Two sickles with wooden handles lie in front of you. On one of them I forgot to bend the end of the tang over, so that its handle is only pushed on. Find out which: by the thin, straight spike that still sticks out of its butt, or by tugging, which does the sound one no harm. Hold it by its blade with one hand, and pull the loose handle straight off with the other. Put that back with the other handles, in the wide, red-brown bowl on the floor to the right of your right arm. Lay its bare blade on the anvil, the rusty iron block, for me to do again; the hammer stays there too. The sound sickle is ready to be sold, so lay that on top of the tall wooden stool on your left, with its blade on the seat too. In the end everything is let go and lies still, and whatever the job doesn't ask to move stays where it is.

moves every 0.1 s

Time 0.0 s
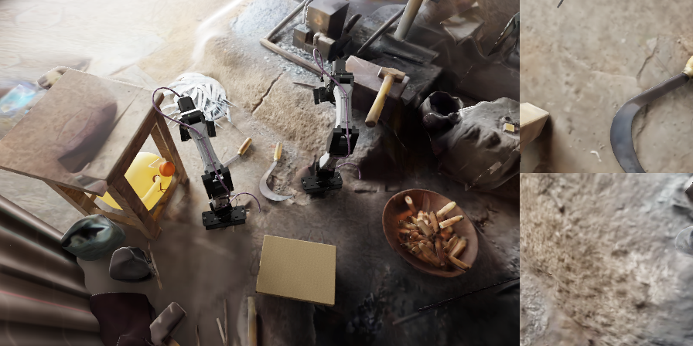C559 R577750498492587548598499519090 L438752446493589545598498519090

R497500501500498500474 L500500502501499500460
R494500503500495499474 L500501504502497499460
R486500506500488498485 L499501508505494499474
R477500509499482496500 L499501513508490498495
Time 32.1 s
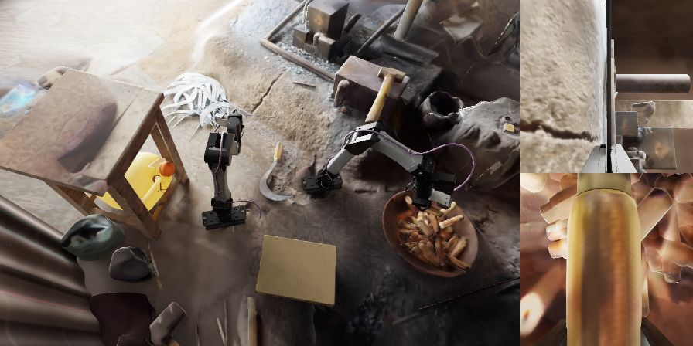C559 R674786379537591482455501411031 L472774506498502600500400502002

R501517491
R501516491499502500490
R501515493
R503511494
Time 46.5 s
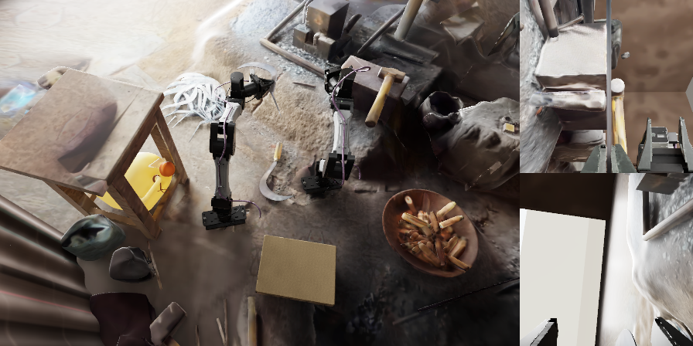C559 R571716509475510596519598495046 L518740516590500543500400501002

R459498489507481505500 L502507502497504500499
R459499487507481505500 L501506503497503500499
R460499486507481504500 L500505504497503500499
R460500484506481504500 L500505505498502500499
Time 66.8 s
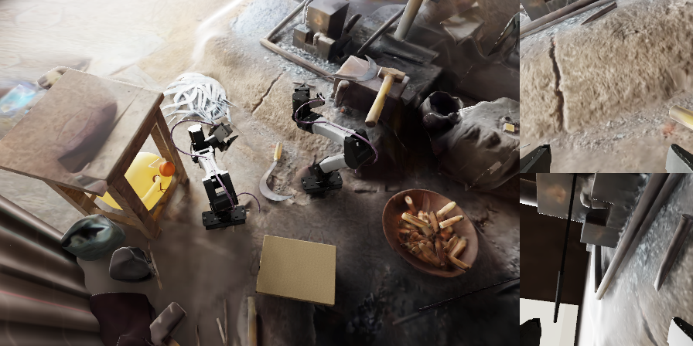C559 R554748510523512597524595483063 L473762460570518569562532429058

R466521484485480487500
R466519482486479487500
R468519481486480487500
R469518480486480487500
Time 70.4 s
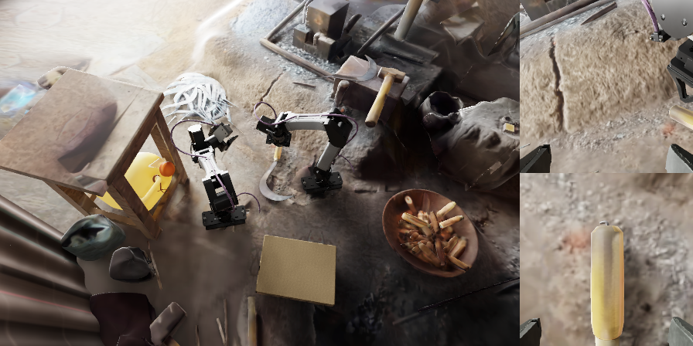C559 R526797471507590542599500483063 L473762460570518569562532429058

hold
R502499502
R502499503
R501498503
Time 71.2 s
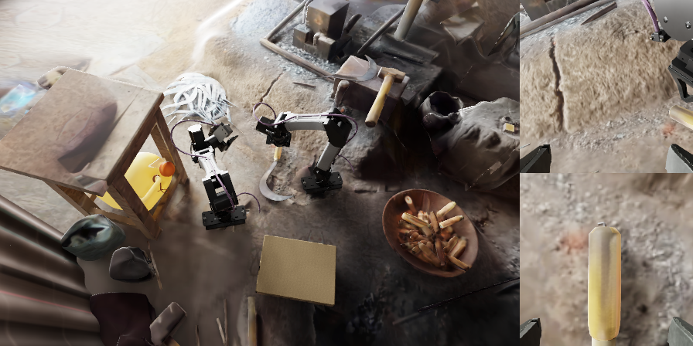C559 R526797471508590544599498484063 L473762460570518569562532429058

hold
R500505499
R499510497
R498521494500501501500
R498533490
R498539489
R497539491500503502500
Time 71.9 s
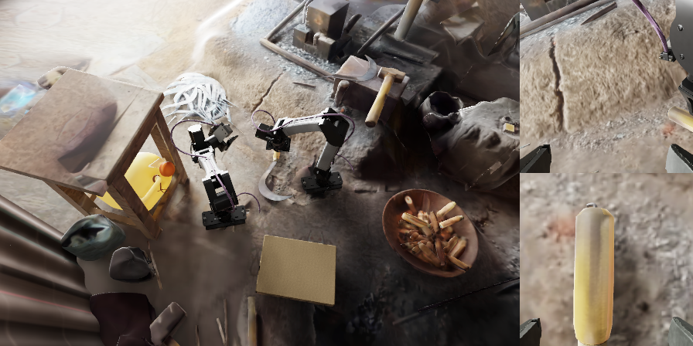C559 R526806469510590543599496485063 L473762460570518569562532429058

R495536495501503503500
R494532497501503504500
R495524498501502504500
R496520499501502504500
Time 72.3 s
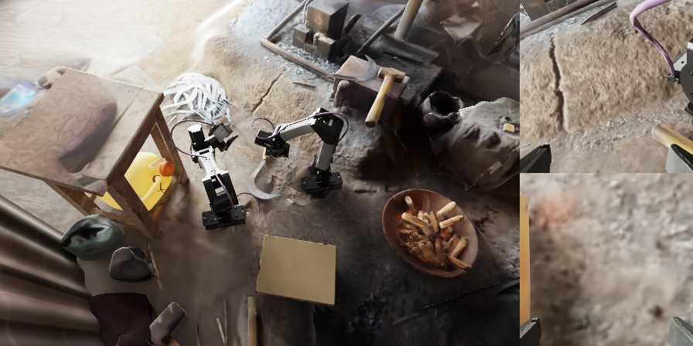C559 R526815468510590543599496484063 L473762460570518569562532429058

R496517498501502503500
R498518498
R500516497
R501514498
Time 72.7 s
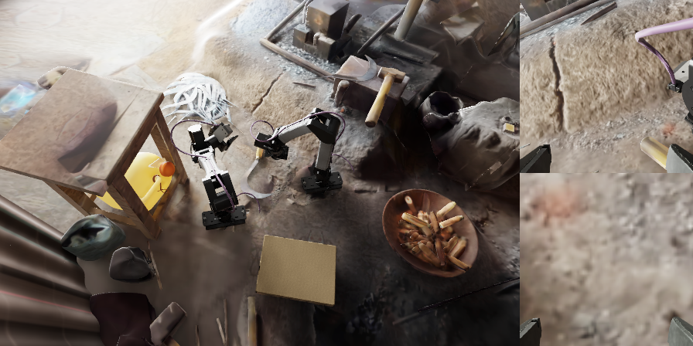C559 R525819468510590543599498483063 L473762460570518569562532429058

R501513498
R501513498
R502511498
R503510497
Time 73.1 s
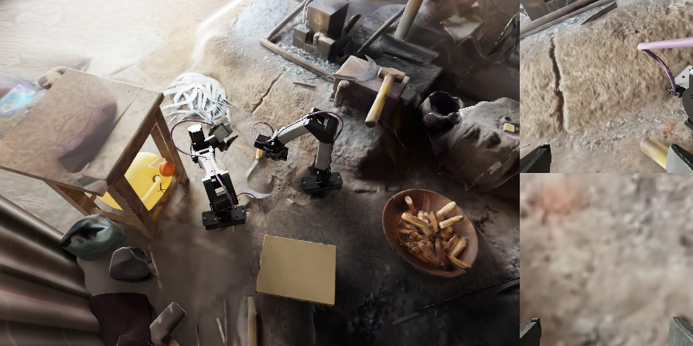C559 R524821468509590543599498483063 L473762460570518569562532429058

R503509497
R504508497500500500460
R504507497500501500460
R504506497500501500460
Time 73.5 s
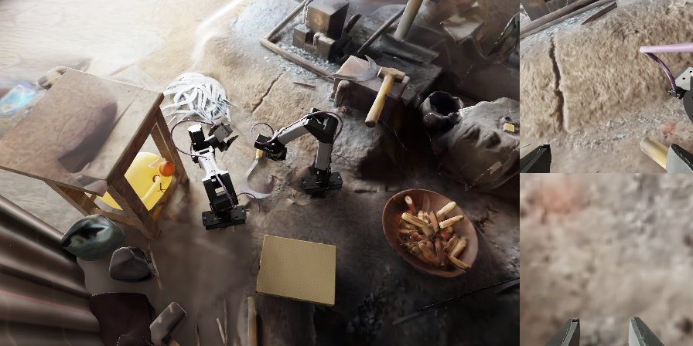C559 R524822468509590543599499483018 L473762460570518569562532429058

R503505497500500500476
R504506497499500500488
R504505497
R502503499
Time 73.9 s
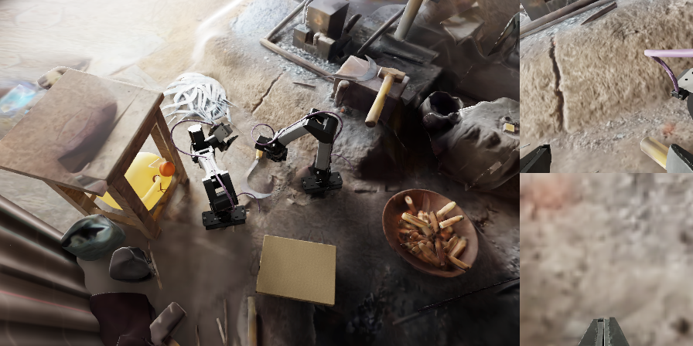C559 R525823467509590543599499483000 L473762460570518569562532429058

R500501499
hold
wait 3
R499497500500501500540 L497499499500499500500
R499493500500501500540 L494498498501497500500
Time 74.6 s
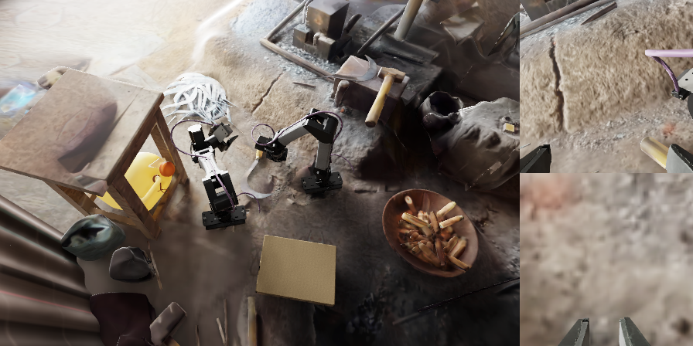C559 R525823467509590543598499483027 L472762460570518569563532429058

R498483501500500500540 L487495494501494500500
R496473502500500500524 L482493490502491501500
R490464504500500501517 L480493487502489501500
R487459506500500501505 L480495486501489500500
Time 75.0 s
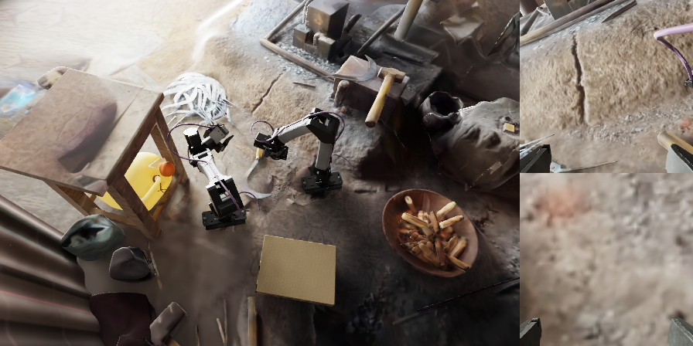C559 R523817468509590543598499482063 L467758458562516577568537437058

R485462506 L480498485500489500500
R486467505 L480499486499488499500
R483474505 L483500486499490499500
R481480505 L486500487499491499500
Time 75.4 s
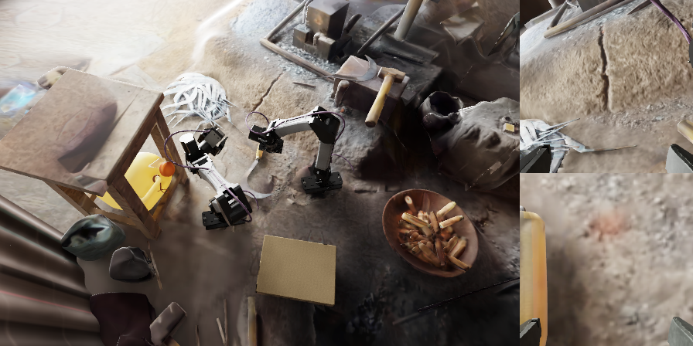C559 R516808471507589544598501482063 L460756453552514584575540447058

R478488505499500497500 L489502490499493498500
R478492504 L494503493498495498500
R483494502 L497504496498497498500
R486494502 L498504498497499498500
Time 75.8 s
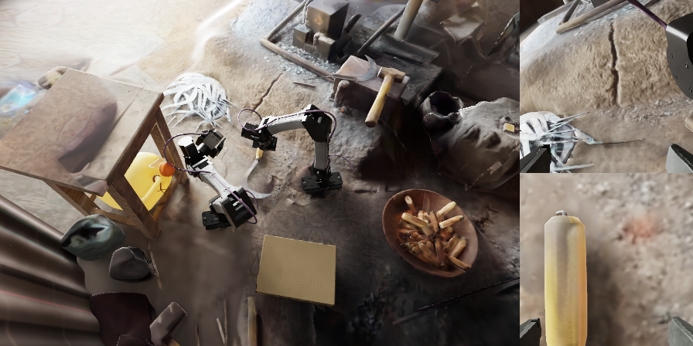C559 R509806472508590543598499482063 L458756451548514587577541451058

R487494502 L498504499498499498500
R486495502 L498504500498499498500
R487495502 L499503500
R490496501 L499503500
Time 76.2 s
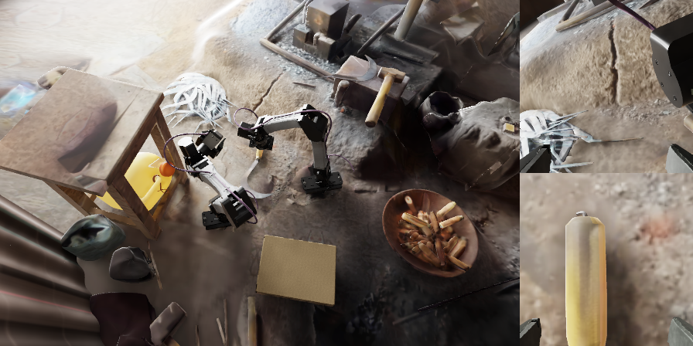C559 R505806473509590543598499482063 L458756451548514587577540451058

R491495501 L499502500
R491495501 L499502500
R490495502
R492495501
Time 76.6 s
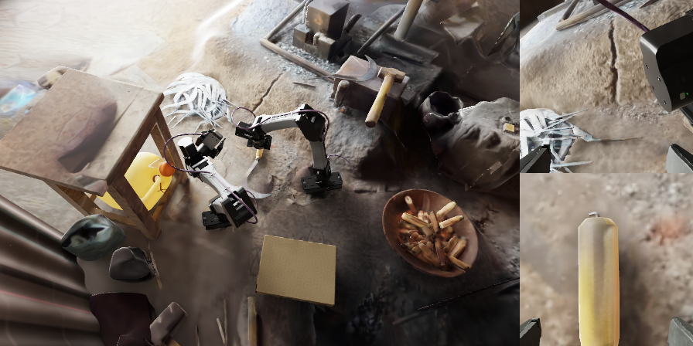C559 R503806474509590543598499482063 L458756451548514587578539451058

R494495500
R497495500
R498496500
R498496500
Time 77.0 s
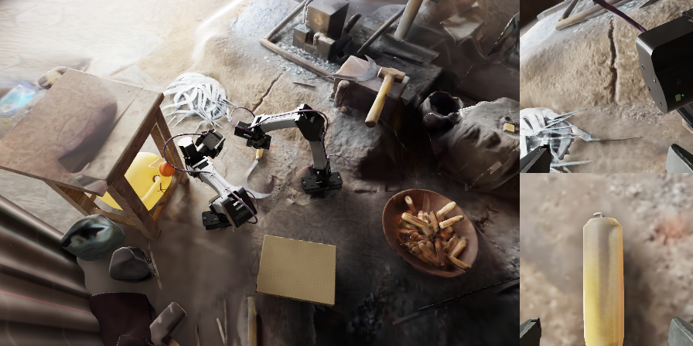C559 R502805474509590543598499482063 L458757451548515587578539451058

R498496500
R498497500
R499498500
hold
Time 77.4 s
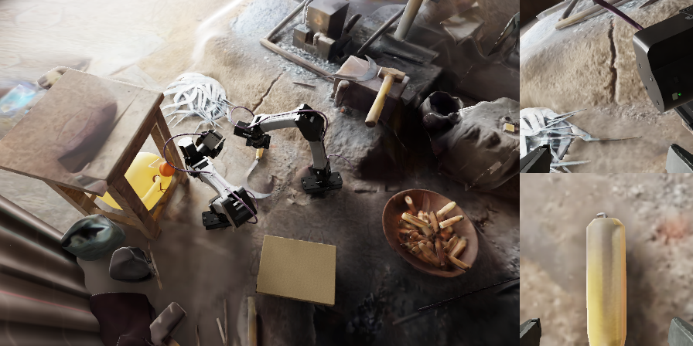C559 R502805474509590543598499482063 L458757451548515587578539451058

hold
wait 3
R499505498
R499510495
R498522492
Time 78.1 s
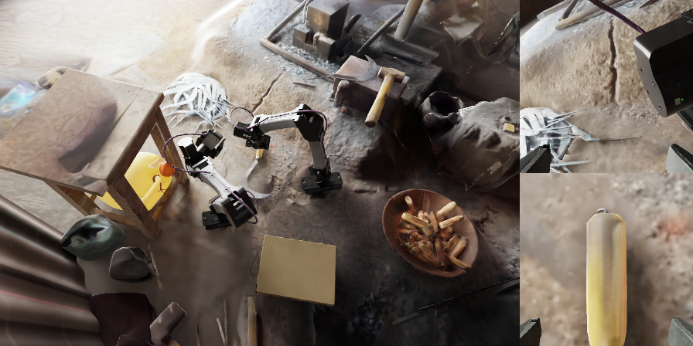C559 R501806473509590543598498483063 L458757451548515587578539451058

R499530491
R501530493
R500527496
R498522499
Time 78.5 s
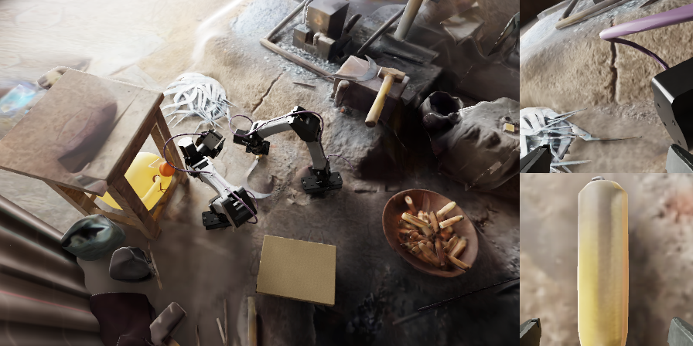C559 R501814470511590543598497483063 L458757451548515587578539451058

R498521500
R500518500
R500516500
R501514500
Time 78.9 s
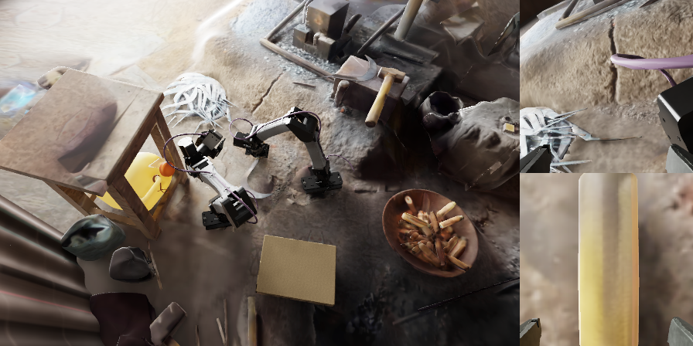C559 R501818470510590543598498483063 L458757451548515587578539451058

R501514500
R503514500
R503511500
R503510500
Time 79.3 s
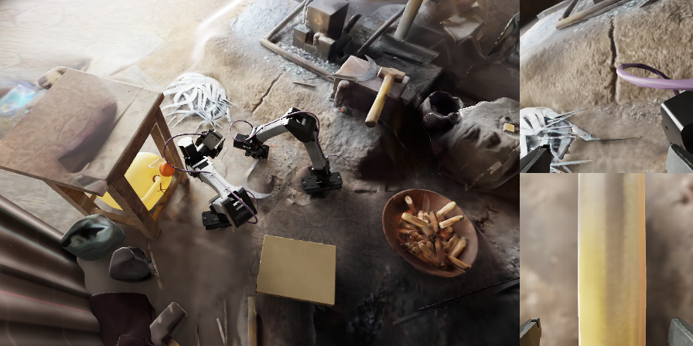C559 R500821470509590543598498482063 L458757451548515587578539451058

R503510500
R504509500500500500460
R504508500500500500460
R504506500500500500460
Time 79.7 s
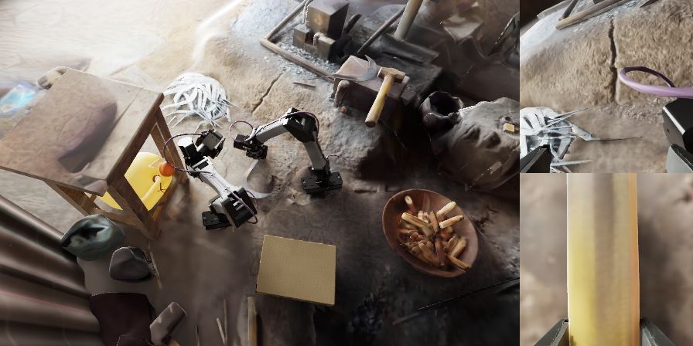C559 R501822470509590543598498482031 L458757451548515587578539451058

R503505500500500500470
R503505500500500500470
R503505500500500500469
R503505500
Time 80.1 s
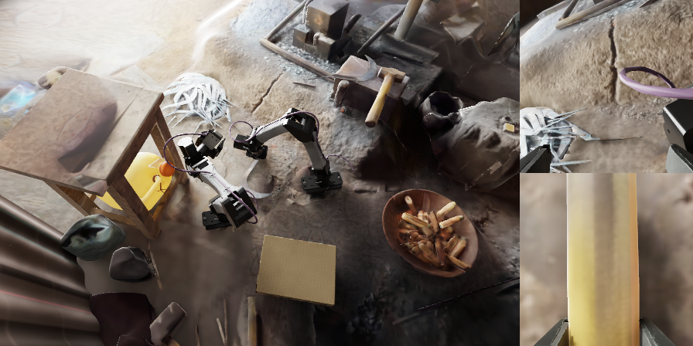C559 R501822470509590543598498483031 L458757451548515587578539451058

R504505500
R504505500
R504505500
R504505500
R504505500
R504505500
R504505500
R504498501500499500490
R504492501500498500490
R504477504500494499490
R502462506501490499490
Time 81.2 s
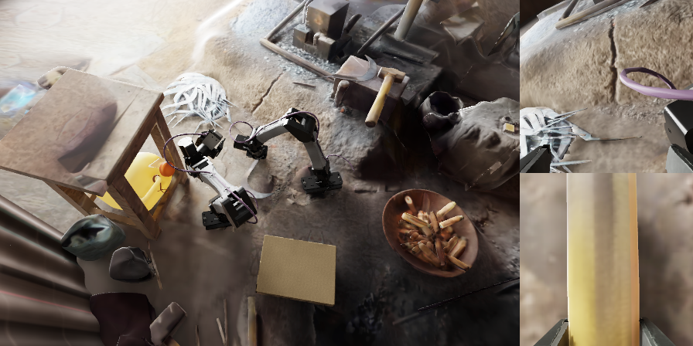C559 R501821470509590544599497486031 L458757451548515587578539451058

R502454507501489500490
R499444509503486501490
R497440513503483501490
R497453510503486500490
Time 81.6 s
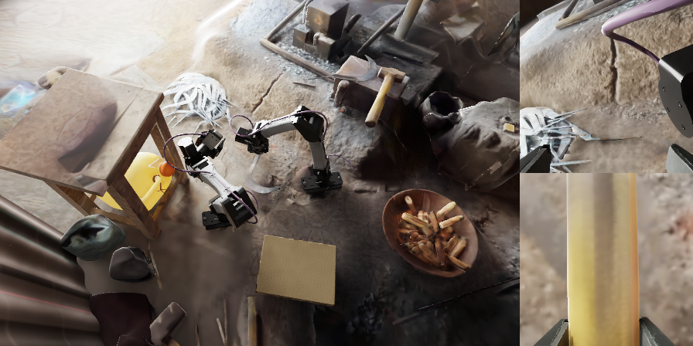C559 R501810471504589545600496499031 L458757451548515587578539451058

R497455511503484499490
R498457511504482499490
R497454513504479499490
R495450514505478501490
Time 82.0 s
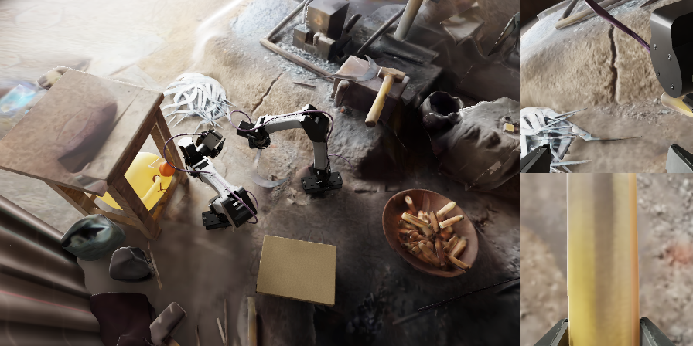C559 R502802474500588547599492515031 L458757451548515587578539451058

R492451514505477501490
R492455512505476501490
R491458511504475501490
R491459510504475502490
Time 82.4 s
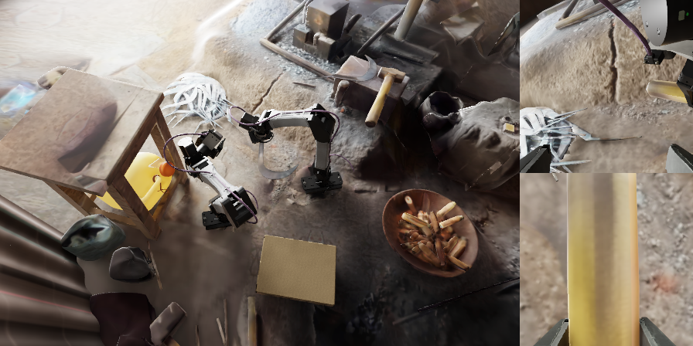C559 R501794477493587548593487536031 L458757451548515587578539451058

R489458510504475503490
R488457509505475504490
R487458509505474505490
R487459509505474505490
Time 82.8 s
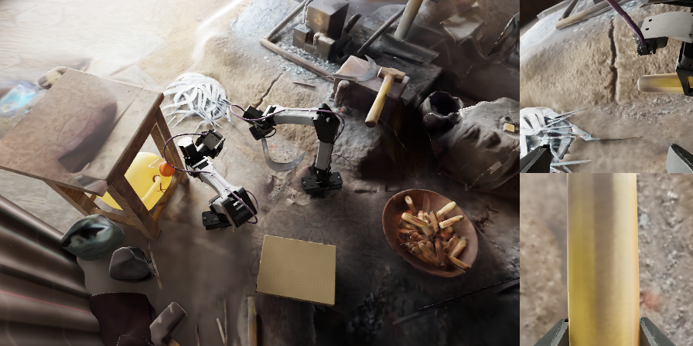C559 R502788479486588546582484555032 L458757451548515587578539451058

R486460508506473506490
R485460507506473507490
R484461506506472507490
R484463505506472507490
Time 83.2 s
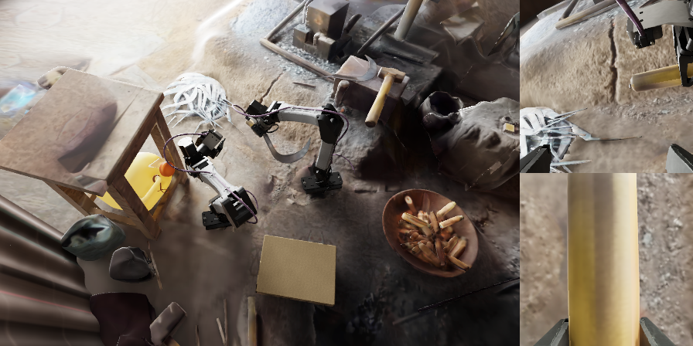C559 R501785480478588542566481573032 L458757451548515587578539451058

R484464504507472507490
R484464503507471508490
R483463503507471509490
R484464503507470509490
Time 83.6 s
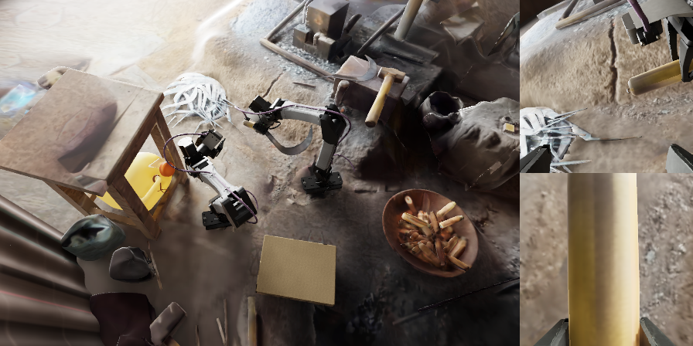C559 R501783481470588536545479587032 L458757451548515587578539451058

R484465502507470509490
R483464502508470509490
R483462501508470509490
R483461501508469510490
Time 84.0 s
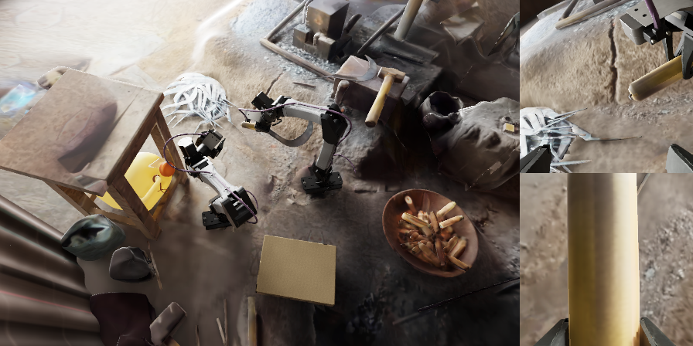C559 R500781482463588529521477595032 L458757451548515587578539451058

R484461501508469509490
R486464499507469508490
R487466498506469507490 L502500501500501500500
R488469497506469506490 L503501503499502500500
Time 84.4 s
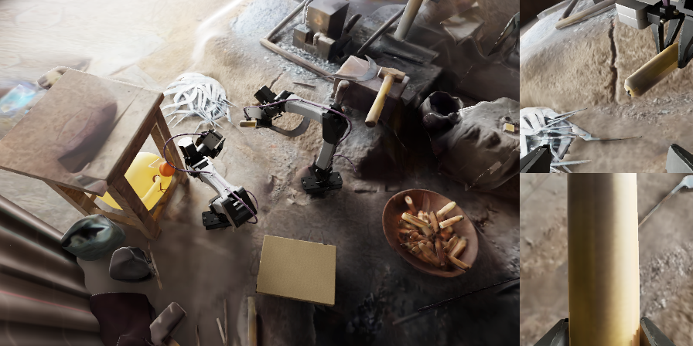C559 R499776483456587522496473596032 L458757451548515587578539451058

R488474496505469505490 L509502507499506499500
R489477495504469504490 L514502511499508499500
R490478495504470504490 L521502515499512499500
R490478495503471505490 L522499517500513500500
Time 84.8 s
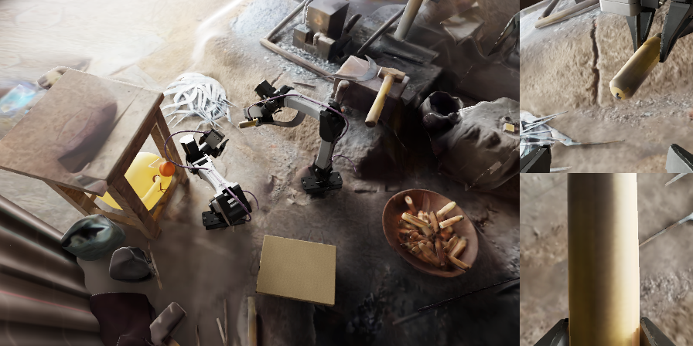C559 R498773483453587513471471591032 L462761454556517581575533442058

R491479495503477506490 L516495513502509501500
R492480494502479506490 L514491512504508502500
R493481494502482506490 L513488510505507503500
R492480495501483506490 L513490511504507502500
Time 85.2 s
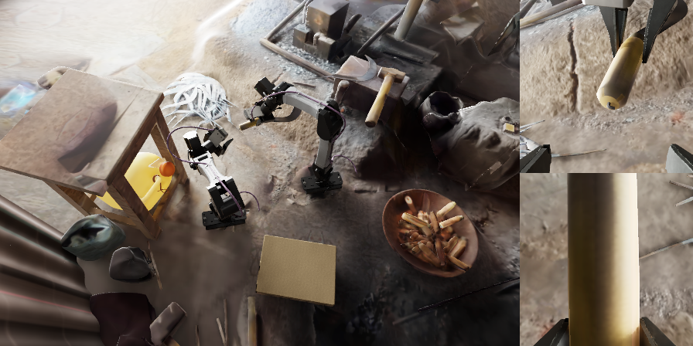C559 R497772483453588506455470584032 L467763457563518576570530435058

R492480496501485506490 L511490510503506502500
R492481496501488507490 L509489509504505502500
R493482496501487506490 L509489508504505502500
R493481496501486506490 L509490508504505502500
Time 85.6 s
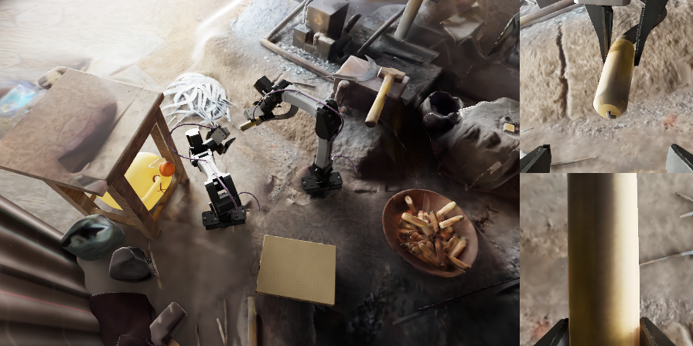C559 R497771483453589502446470579032 L470764458567519572567529431058

R493480497501485506490 L509491508504505502500
R493481496501485506490 L509490507504505502500
R494483495500488506490 L506489506505504502500
R494484494499492507490 L504488505505502502500
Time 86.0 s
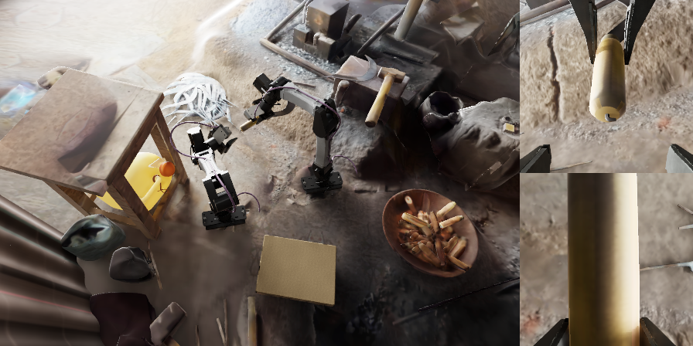C559 R496770483454589499438469572032 L471765460569519570564528429058

R495484495498494507490 L503488504505502502500
R494484496498496507490 L503488504505502502500
R494484497499497507490 L503489503504502501500
R493484497499497508490 L503489503504502501500
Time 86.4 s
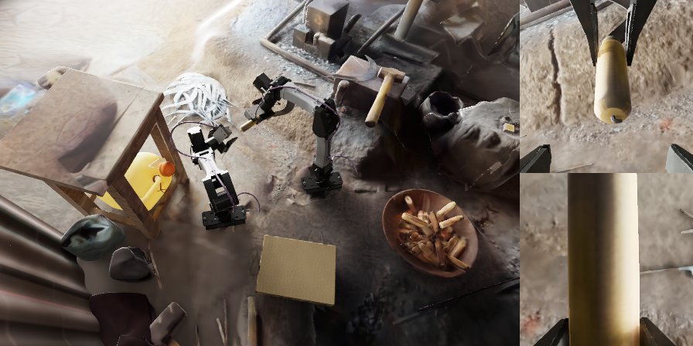C559 R496770483454589497437470571032 L472764460569519570564530429058

R494486497499498507490 L502490503504501501500
R496488498500498506490 L502493502
R497490498500499504490 L501497501
R498493499
